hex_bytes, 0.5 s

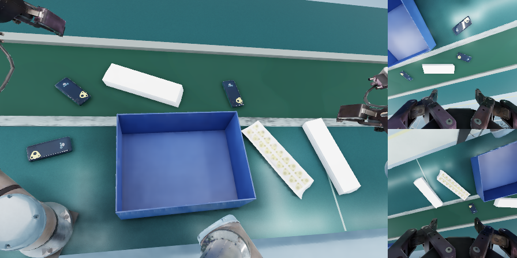R 453 439 269, 11 89 43, -98 2 21, 88. L -261 431 439, 13 86 49, -97 0 25, 87. Camera 862, 15 88 44, 99 -16 0

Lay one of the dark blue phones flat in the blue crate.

4148DDE467159DC653000800800800800800800010
